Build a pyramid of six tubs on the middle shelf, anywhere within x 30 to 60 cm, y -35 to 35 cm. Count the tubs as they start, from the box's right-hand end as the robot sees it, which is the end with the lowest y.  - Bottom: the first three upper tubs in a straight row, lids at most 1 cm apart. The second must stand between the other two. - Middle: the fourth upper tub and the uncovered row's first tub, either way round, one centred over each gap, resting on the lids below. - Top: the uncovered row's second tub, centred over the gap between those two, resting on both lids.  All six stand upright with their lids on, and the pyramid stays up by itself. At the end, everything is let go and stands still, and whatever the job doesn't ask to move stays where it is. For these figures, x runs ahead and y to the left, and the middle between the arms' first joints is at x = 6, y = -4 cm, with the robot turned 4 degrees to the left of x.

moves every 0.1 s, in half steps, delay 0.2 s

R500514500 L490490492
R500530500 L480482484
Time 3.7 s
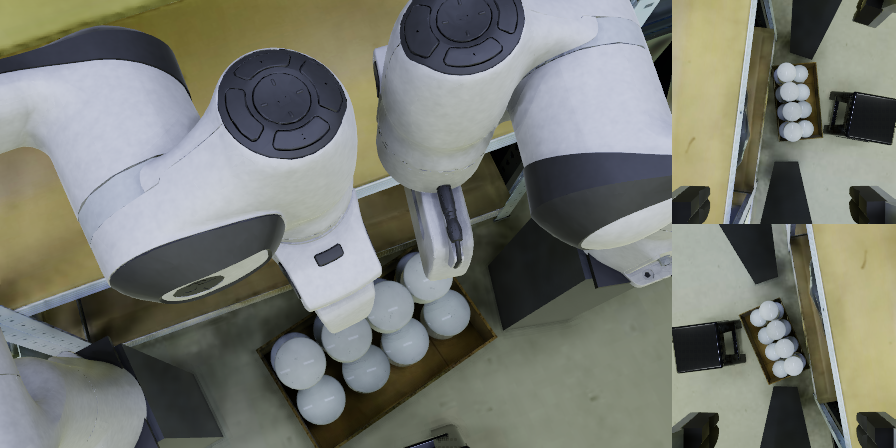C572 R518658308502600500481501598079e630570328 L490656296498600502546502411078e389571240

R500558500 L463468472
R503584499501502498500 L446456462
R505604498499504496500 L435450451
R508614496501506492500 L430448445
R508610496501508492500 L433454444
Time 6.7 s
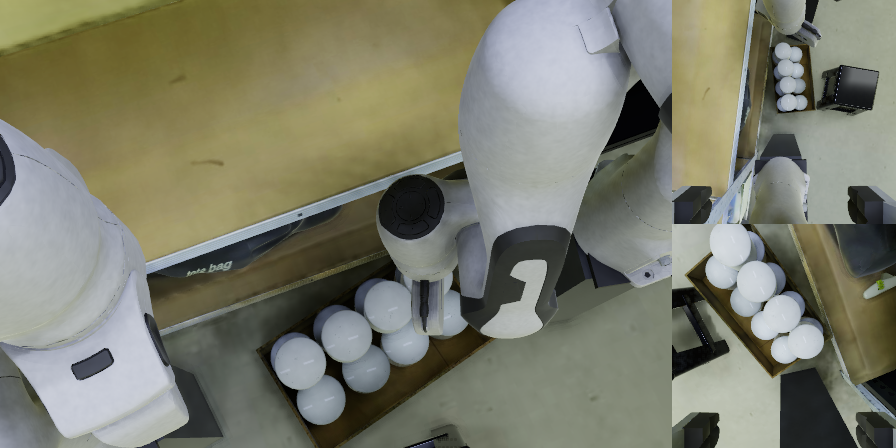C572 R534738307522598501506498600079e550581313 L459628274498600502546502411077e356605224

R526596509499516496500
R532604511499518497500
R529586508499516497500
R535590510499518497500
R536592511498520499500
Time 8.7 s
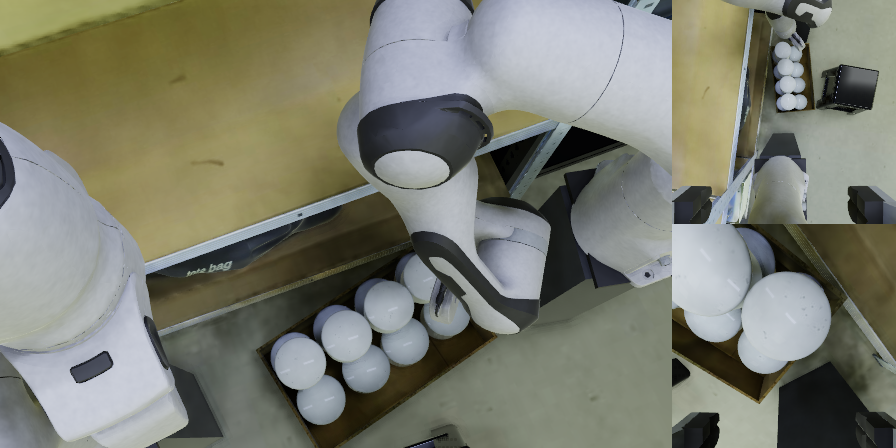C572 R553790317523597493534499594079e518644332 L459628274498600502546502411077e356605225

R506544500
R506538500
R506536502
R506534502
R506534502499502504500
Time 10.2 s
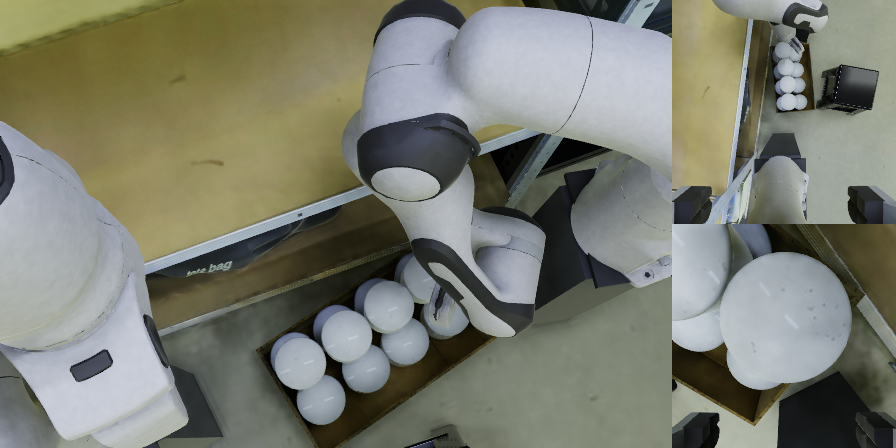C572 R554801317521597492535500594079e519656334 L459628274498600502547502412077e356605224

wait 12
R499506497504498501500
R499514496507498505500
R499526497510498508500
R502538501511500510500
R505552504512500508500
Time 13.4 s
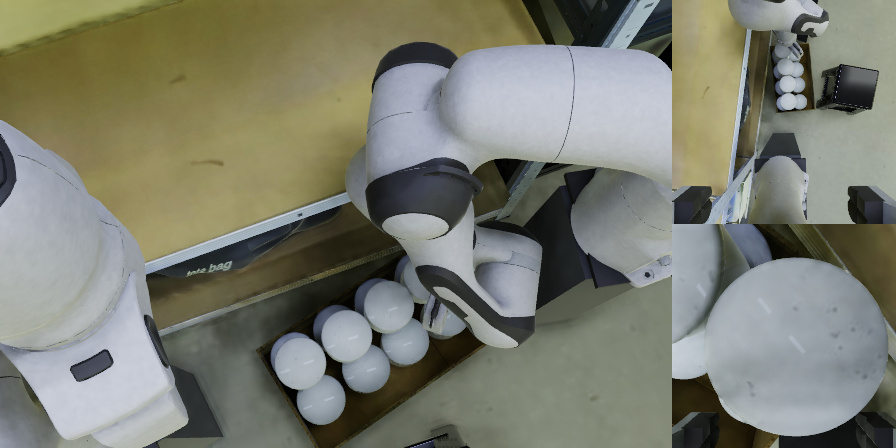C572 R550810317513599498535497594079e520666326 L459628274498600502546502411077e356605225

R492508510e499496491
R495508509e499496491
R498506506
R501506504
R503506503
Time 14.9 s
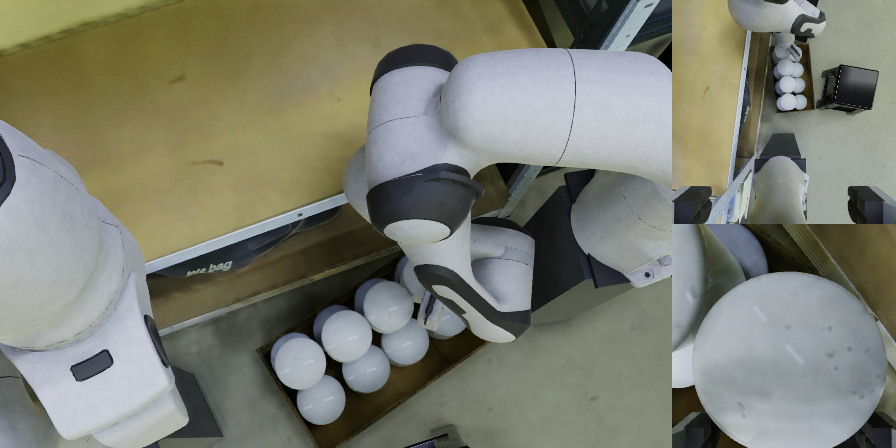C572 R549811319515599498535496594077e520665325 L459628274498600502546502411077e356605225

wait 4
R502488501
R504476501
R505450504
R509424505
R509390505
R507364505503500499490
R489342496503498497490e490336475
R471328487506498496490
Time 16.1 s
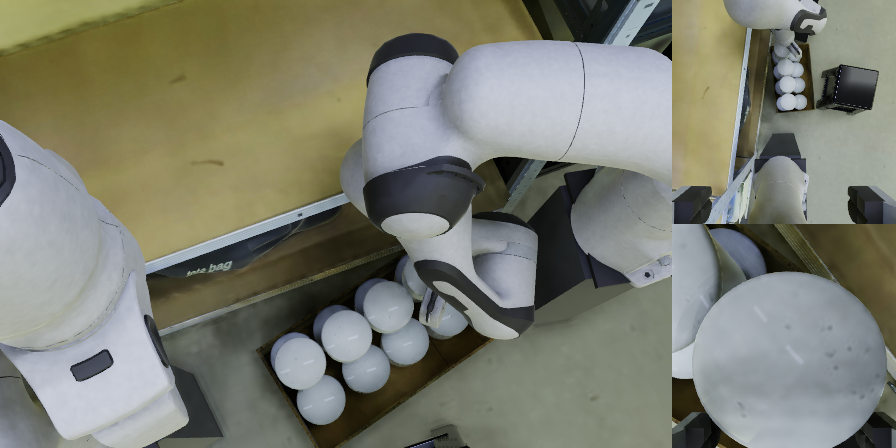C572 R549804319516599499535496594077e519658325 L459628274498600502546502411077e356605225

R440338470510496491490
R417350458514494486490
R410376453515496488490
R415398453513498492490
R427416459511500493490
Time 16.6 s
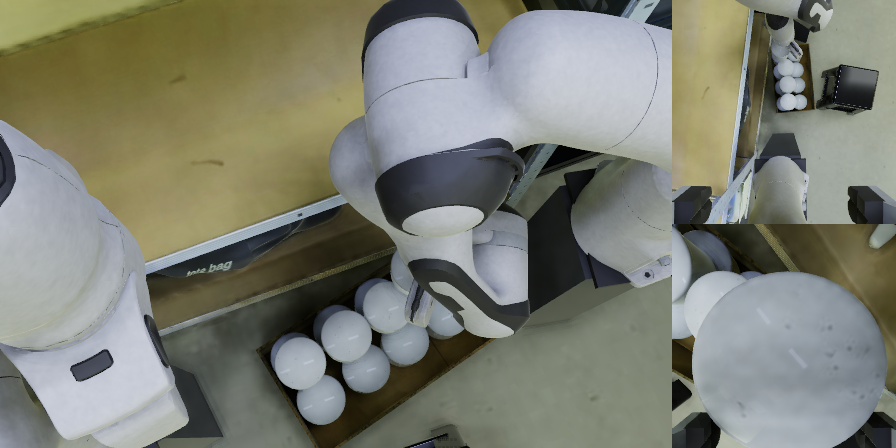C572 R539782316520598502532491594077e520631316 L459628274498600502546502411077e356605225

R457444478508502494490
R442440479508504496490
R423432473507508498490
R406410465508512503490
R399388456504516508490
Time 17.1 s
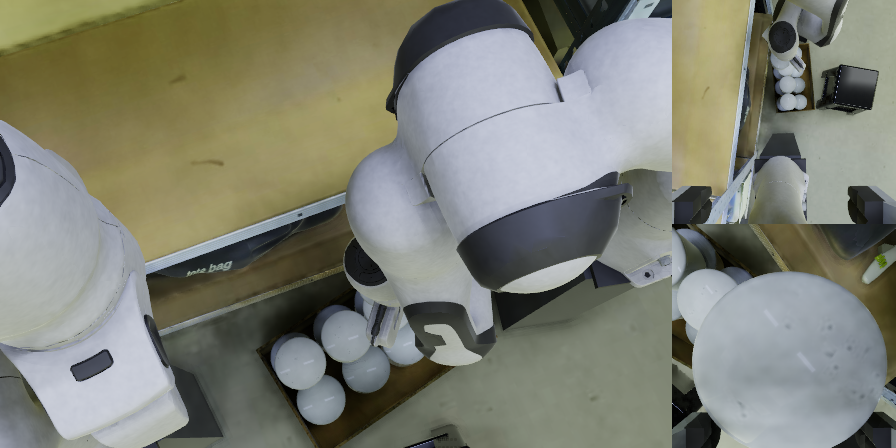C572 R525768308524597509531484594077e529611301 L459628274498600502546502411077e356605225

R408370455502520513490
R421360459499522515490
R432354470497526516490
R440352477494528517490
R446350485492528516490
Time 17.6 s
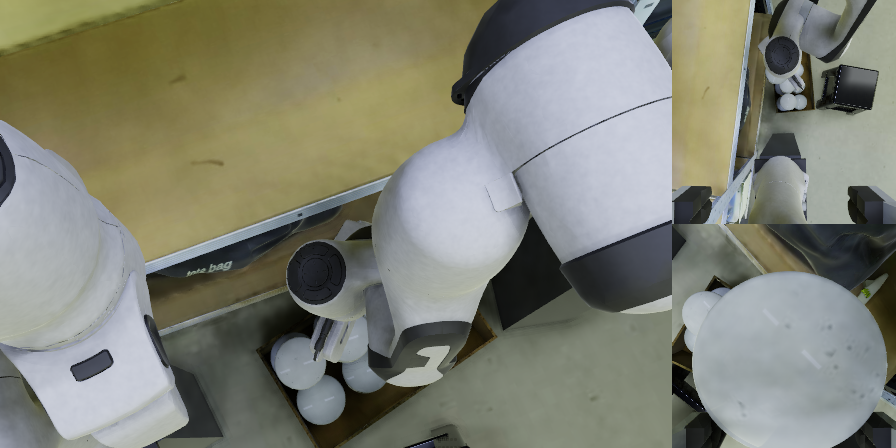C572 R506748300519598510540483590077e541595296 L459628274498600502546502411077e356605225

R453348490490528516490
R450350497487528512490
R448352503486528510490
R436362520482528502490
R419372531478528496490
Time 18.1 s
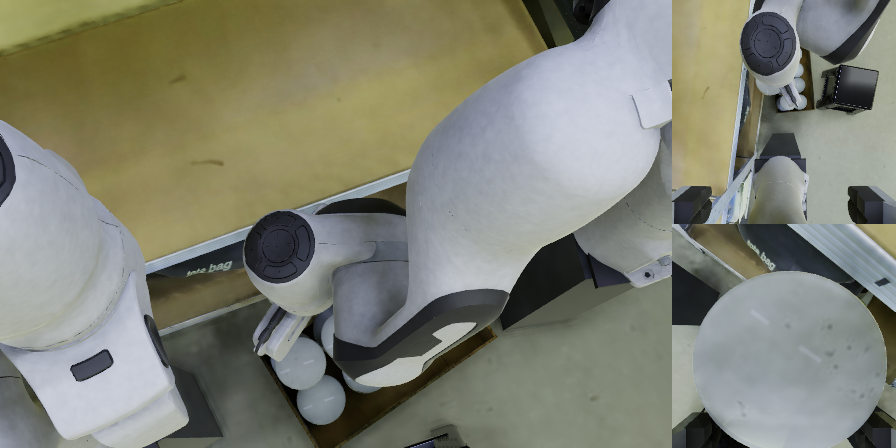C572 R492722296509599503557492582077e556580301 L459628274498600502546502411077e356605225

R414404544479526493490
R413434554481524493490
R416460557483522494490
R437484541487516495490
R434498542489514496490
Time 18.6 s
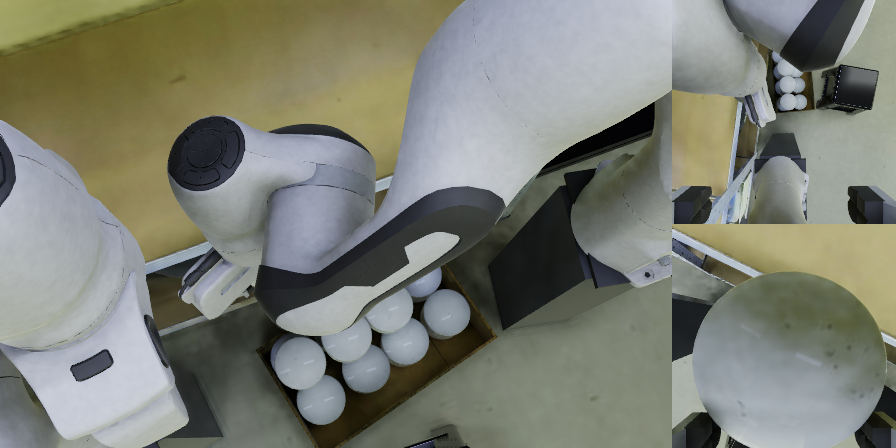C572 R478700302511599492570499571077e563573310 L459628274498600502546502411077e356605225

R428508547490514499490
R419510556492516499490
R429512549494512500490
R427514555494514500490
R425516556495516502490
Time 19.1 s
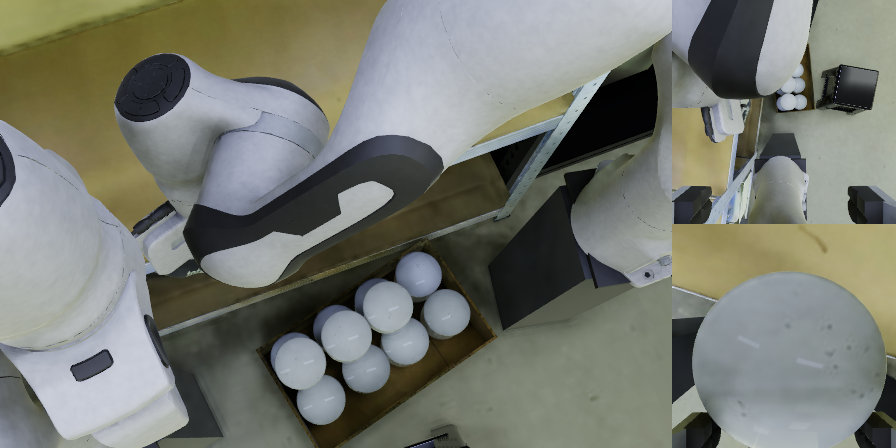C572 R467696310511599486578500562077e558576312 L459628274498600502546502411077e356605225

R418518564495518502490
R432518554495514502490
R431524558495516502490
R427528561497516503490
R426532565497518501490
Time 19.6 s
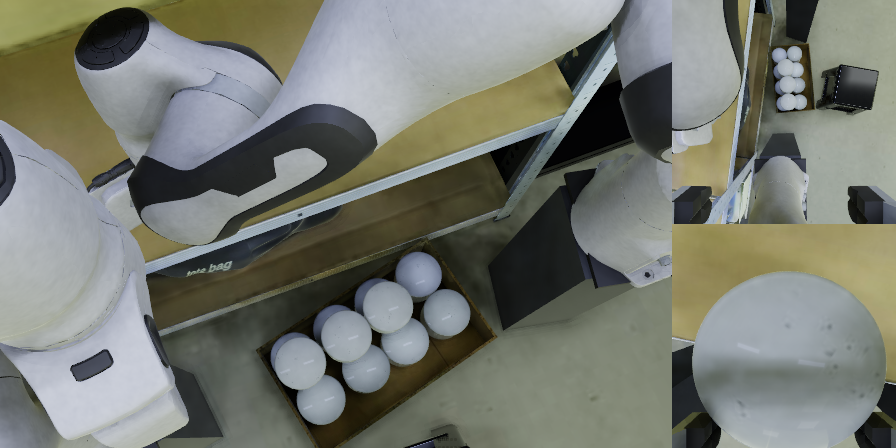C572 R456696320508599485584501554077e551580313 L459628274498600502546502411077e356605225

R439530553497514501490
R447536547496512501490
R454538539496510501490
R458538536496508501490
R462536535495508502490
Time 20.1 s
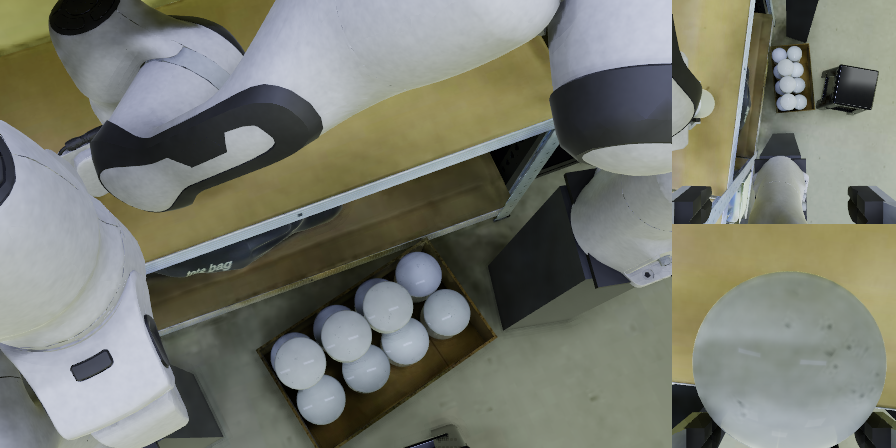C572 R448699330506599486588501547077e544586314 L459628274498600502546502411077e356605225

R467532528495506502490
R473532522495504502490
R477532517495502502490
R480532514495502502490
R483534513495502502490
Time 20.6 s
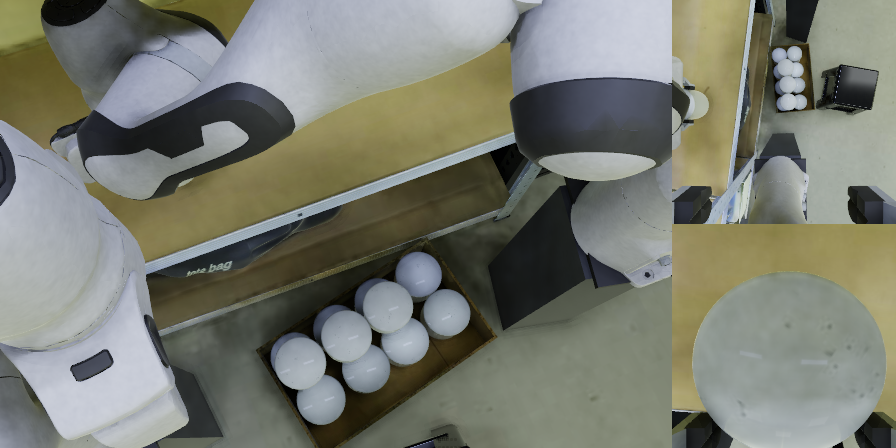C572 R444702334506599486590501544077e540590315 L459628274498600502546502411077e356605225

R482534515492502504490
R483532513492502504490
R483526513494500504490
R484522509494500504490
R485518507494500504490
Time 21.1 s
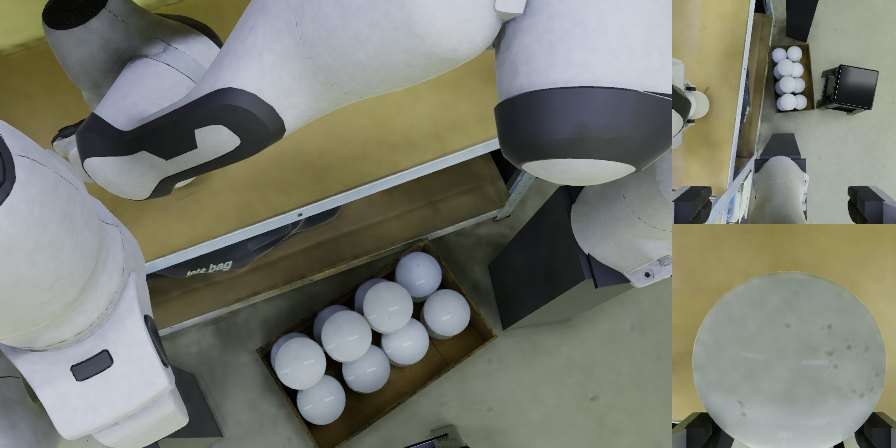C572 R443705335507599486590500543077e538592315 L459628274498600502546502411077e356605225

R485516507494500504490
R487516508494500504490
R488514509494498504490
R491512507496498505490
R494508504
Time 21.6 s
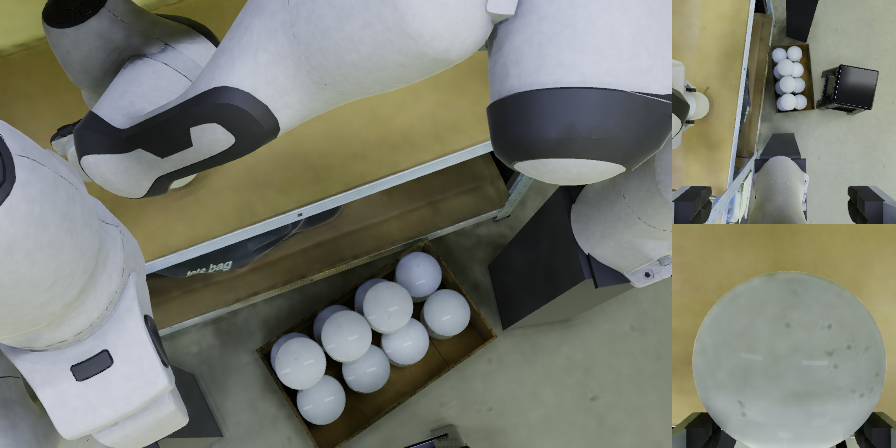C572 R442706336506599485591501542077e537593316 L459628274498600502546502411077e356605225

R496502501
hold
R499496497
hold
hold
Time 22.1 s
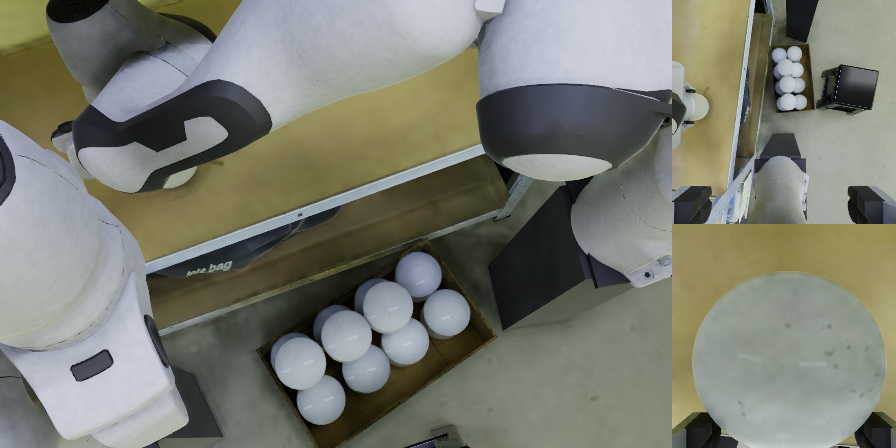C572 R441708337505598483590503543077e536594317 L459628274498600502546502411077e356605225

hold
R504498499
R504498499
R504498499
R504498499
R504498499
R504498499
R504498499
R504498499
R504498499
R504498499
R504498499
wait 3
R499506502
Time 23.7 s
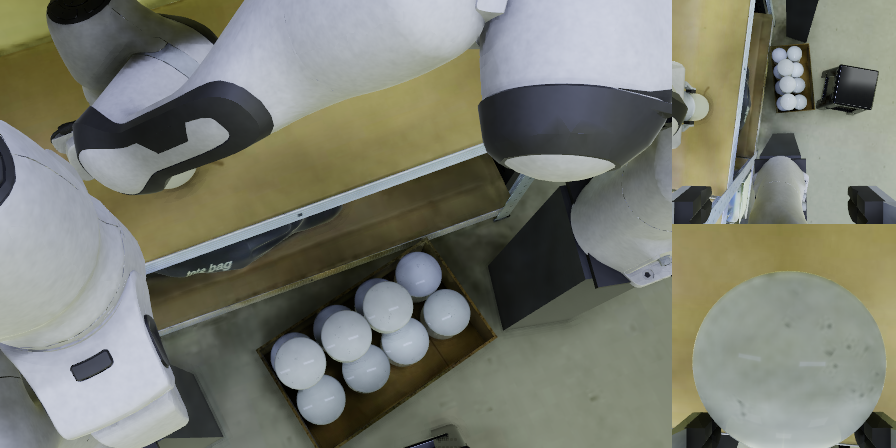C572 R441708336504599483590503543077e536594317 L459628274498600502546502411077e356605225

R499512502
R499518502
R500522500
R498522499
R496524499
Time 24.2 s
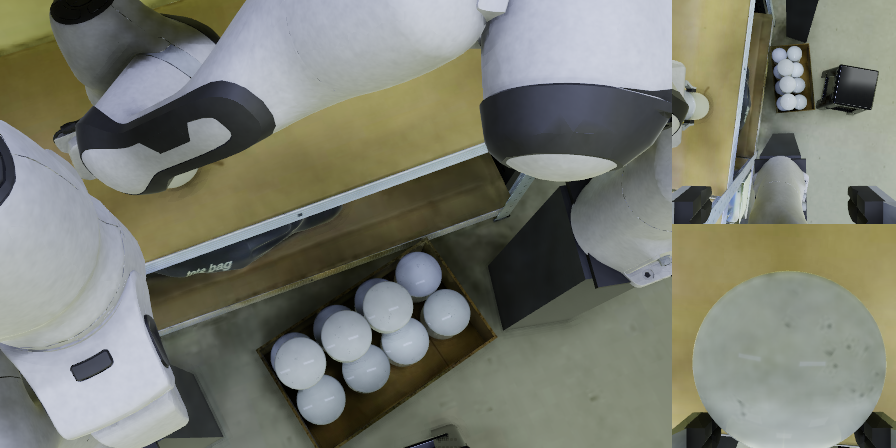C572 R442708337504599484590503543077e536594317 L459628274498600502546502411077e356605225

R492526497
R492526499
R490526499
R490522499
R491520497
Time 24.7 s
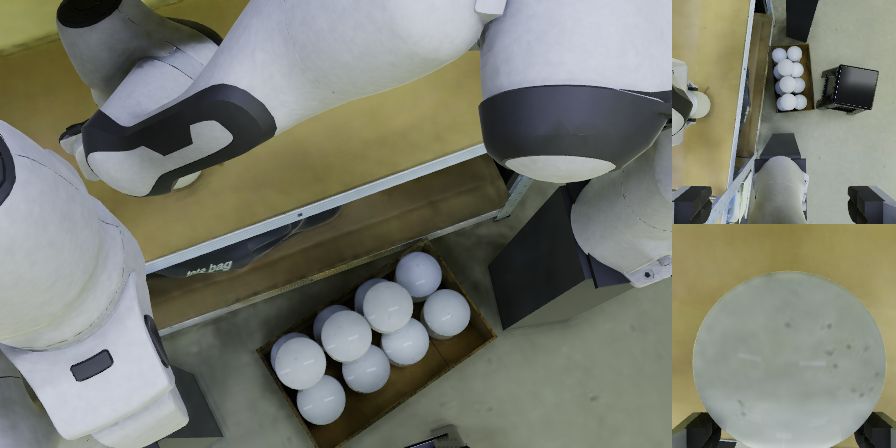C572 R443710337505599484590503543077e536594316 L459628274498600502546502411077e356605225

R489516496
R489516496
R488516498
R490514499
R489512500
R491512501
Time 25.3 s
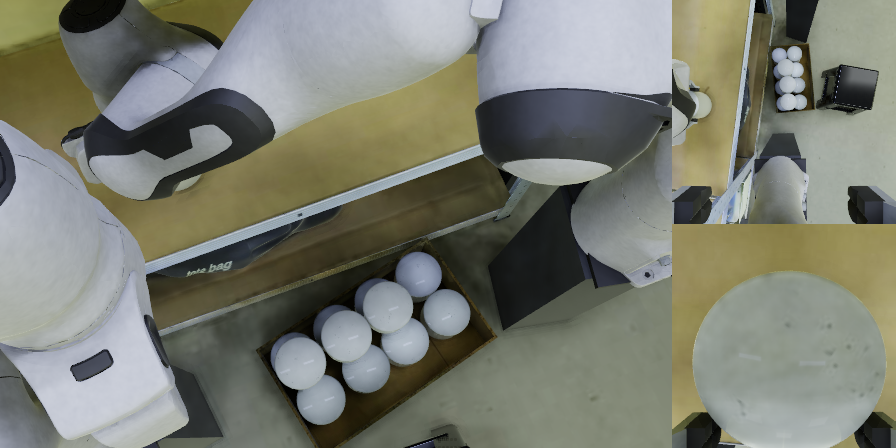C572 R443711337504599484590503543077e536595316 L459628274498600502546502411077e356605225

R493510502
R496510501
R496510501
R496510501
R496510501499500497514
R496510501
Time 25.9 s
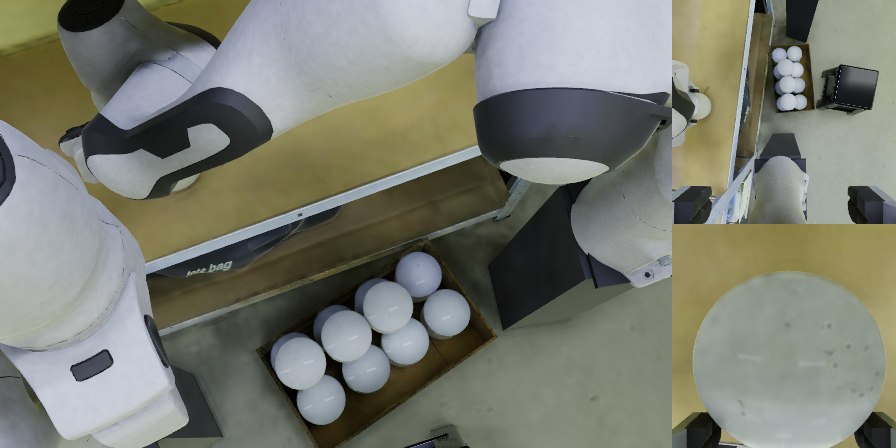C572 R442711337504599484590504543076e535595317 L459628274498600502546502411077e356605225

R498510499
R498510499
R502500494
R504486489
R516464474500498500500
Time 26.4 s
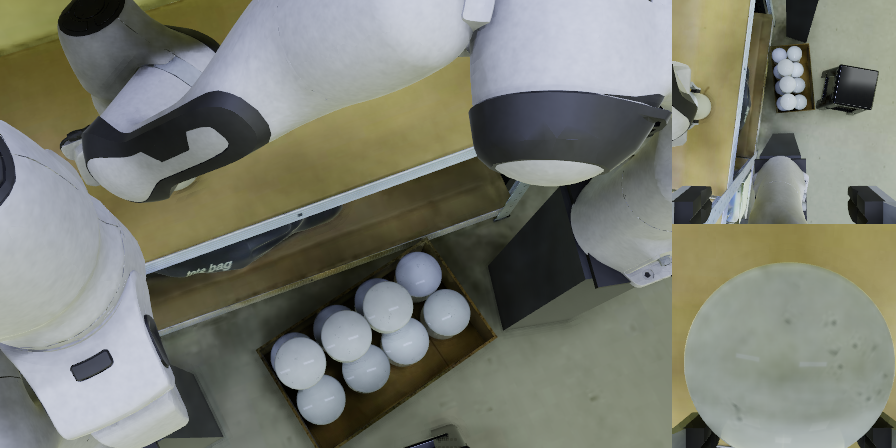C572 R442713336505599484590503543077e535596316 L459628274498600502546502411077e356605225

R527450461
R550456443503496499500
R571468432503494497500
R576478440506496496500
R584494443508496496500
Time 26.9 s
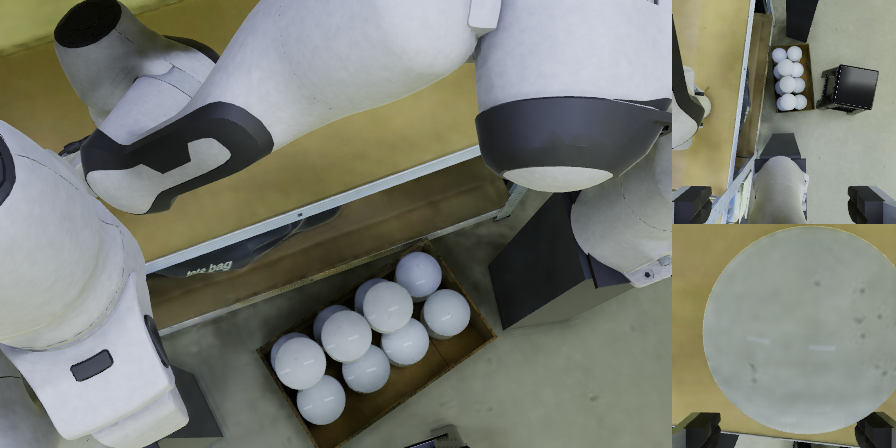C572 R443712331505598483589504545077e536595315 L459628274498600502546502411077e356605225

R587506446510496495500
R592516446510496495500
R574506460510498497500
R574510460510498497500
R574512458509496499500
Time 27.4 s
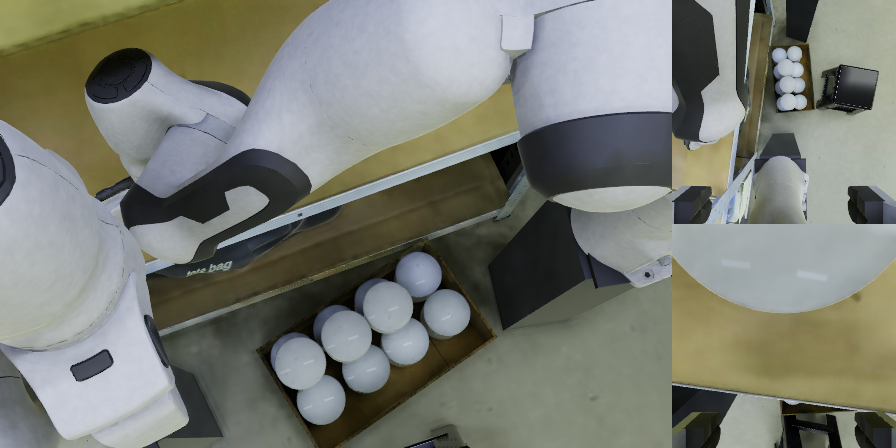C572 R453716320508599485587501550077e540591310 L459628274498600502546502411077e356605225

R583520453509496499500
R568510463509496499500
R571514462509496499481
R571518462509496499481
R579526458509494499492
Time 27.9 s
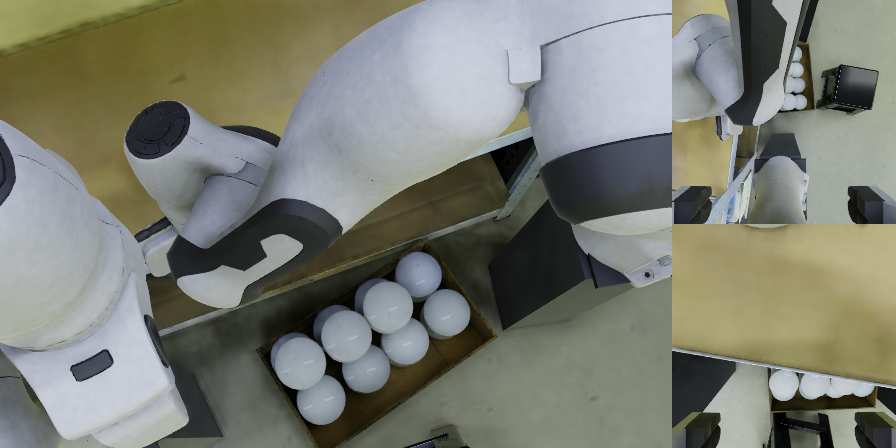C572 R462723312510599488585498553072e541591306 L459628274498600502546502411077e356605225

R565516468507496498511
R566524470508496501500
R568532471508494503500
R575544469509492503500
R562532475508494503500
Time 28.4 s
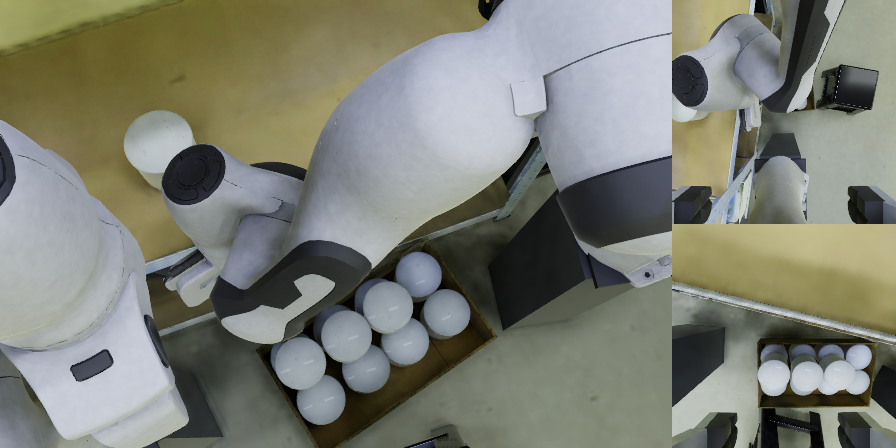C572 R472730305511599491582496557058e542591303 L459628274498600502546502411077e356605225

R564540482508492503500
R563544489507492505500
R570554493507488505500
R556540497505490504500
R557544501504488501500
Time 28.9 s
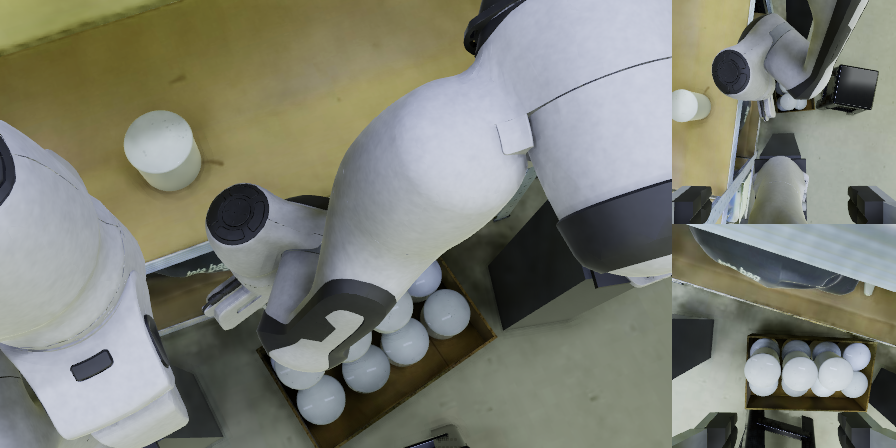C572 R482739301510599495579495561058e540594300 L459628274498600502546502411077e356605225

R556548503504488501500
R561558507503486503500
R550542507503490503500
R553546506502488501500
R556548505502488501500
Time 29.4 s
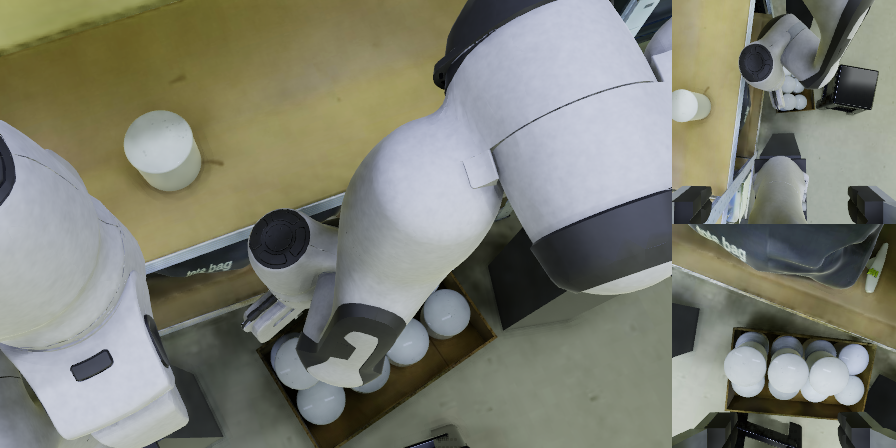C572 R491750300510600498575494566058e536600299 L459628274498600502546502411077e356605225

R561556502500486500500
R549540505502490501500
R554542504500490500521
R558544504500488500521
R567550503500486500513
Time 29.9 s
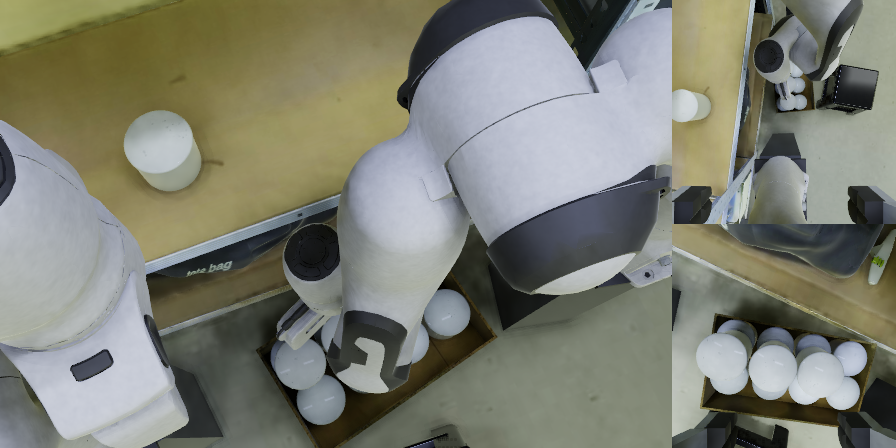C572 R500762300511599499571493570062e531608300 L459628274498600502546502411077e356605225

R552536504500490500500
R558536504499490502500
R561536502497488503500
R572542500495486502500
R556530503497488503500
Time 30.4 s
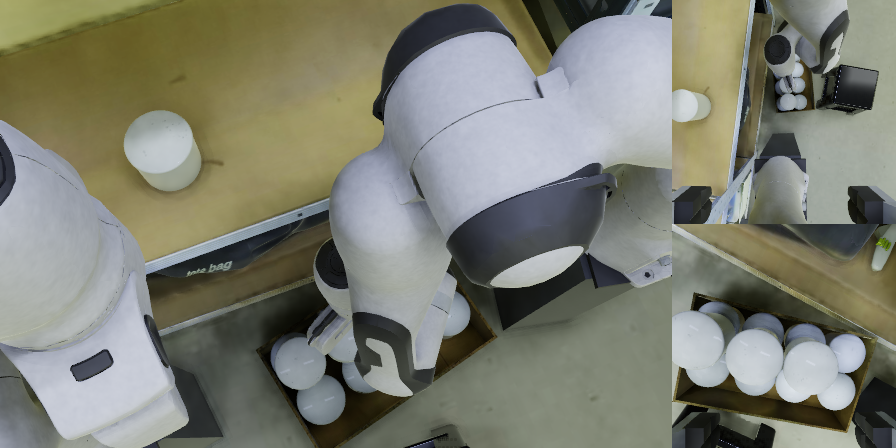C572 R510771300512599499567493574078e525616304 L459628274498600502546502411077e356605225

R558534504495486502500
R559538500494486504500
R568546499492484504500
R556534499494488504500
R549544500495488502500
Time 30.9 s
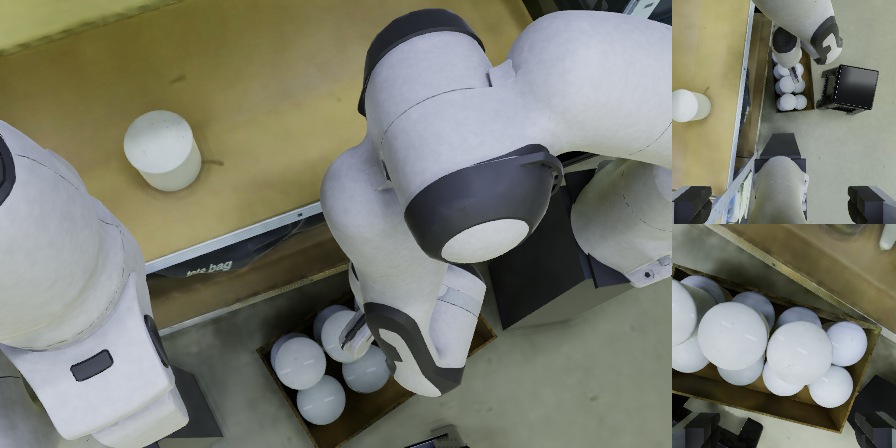C572 R522780300512599497563495578078e521627310 L459628274498600502546502411077e356605225

R541554498494490504500
R534560495494488504500
R521548495494492504500
R512548496494492504500
R501544496496494505500
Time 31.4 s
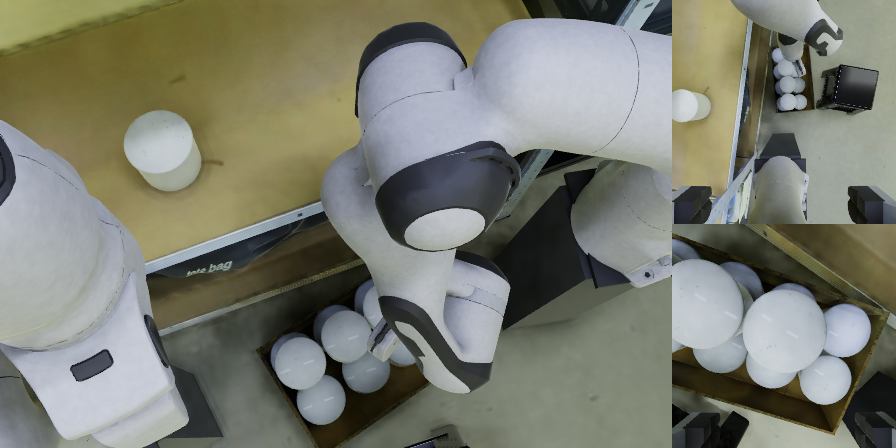C572 R532790300512599495560497580078e518640316 L459628274498600502546502411077e356605225

R495540496496494505500
R495536496496494505500
R494528498498494506500
R494522500498494506500
R493518502499494504500
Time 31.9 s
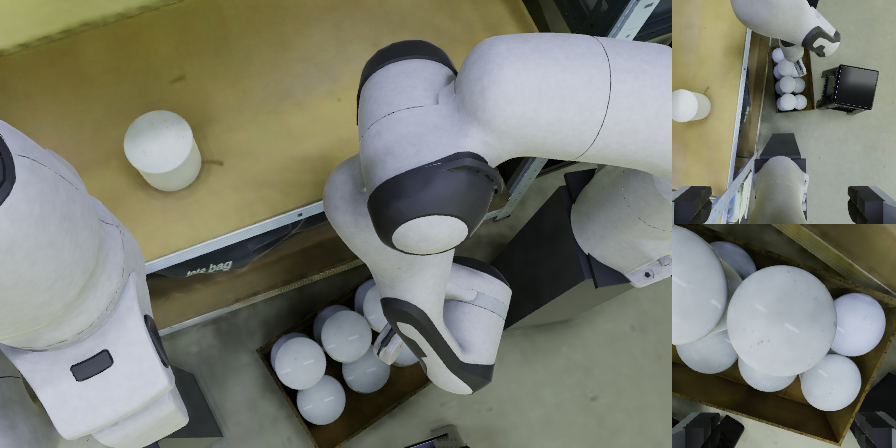C572 R534798299512599494560498580078e518649317 L459628274498600502546502411077e356605225

R493516502499492504500
R490516503499492504500
R492516504499492504500
R492514504499492504500
R492508504499492504500
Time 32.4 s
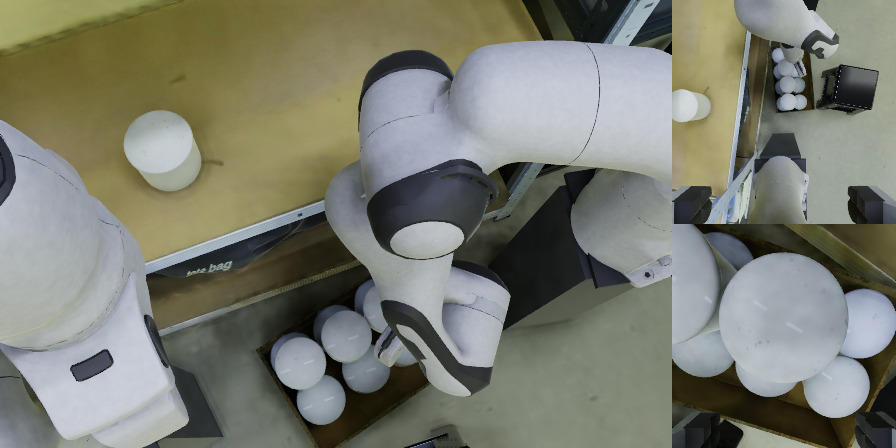C572 R534802299512599493560498580078e518654318 L459628274498600502546502411077e356605225

R492502504499494504500
R492498506499494504500
R492494506499494504500e499492491
R492494506499494502500e499490491
R497494503
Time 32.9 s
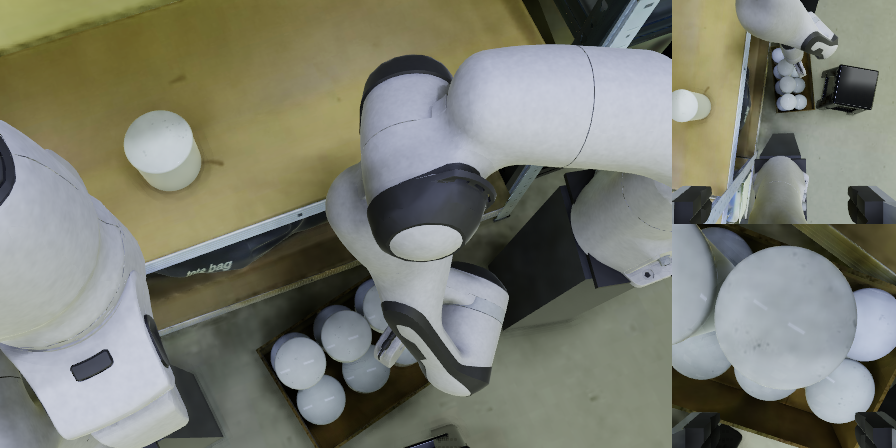C572 R534804299511599493558499581078e518656318 L459628274498600502546502411077e356605225

R502492501
R502490494
R501490496
R503490499
R502492501
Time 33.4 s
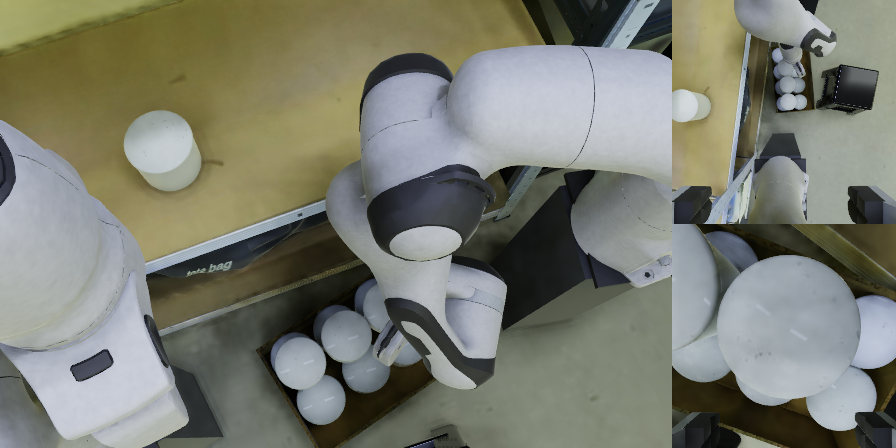C572 R533805300510599493557500582078e518656318 L459628274498600502546502411077e356605225

R501494503
hold
hold
hold
hold
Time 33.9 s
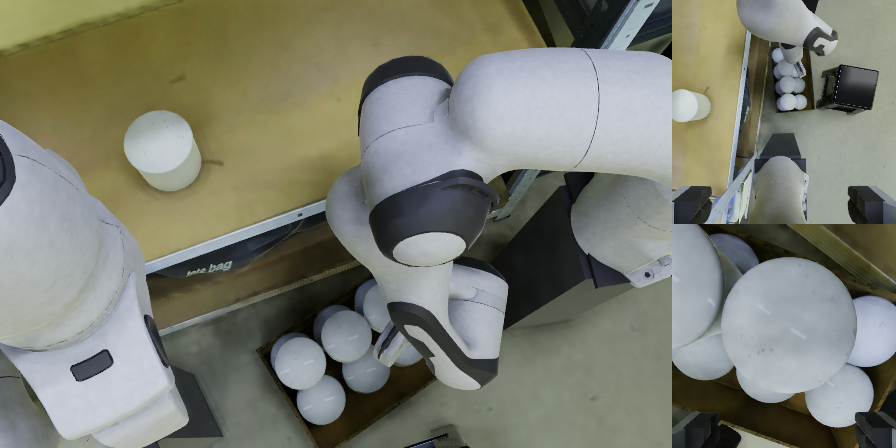C572 R533803300510599494557500582078e518655316 L459628274498600502546502411077e356605225

hold
R500514500
R501524503503500499500
R501538503503500497500
R500550500506500496500
R499548497
R497546497
R497544497
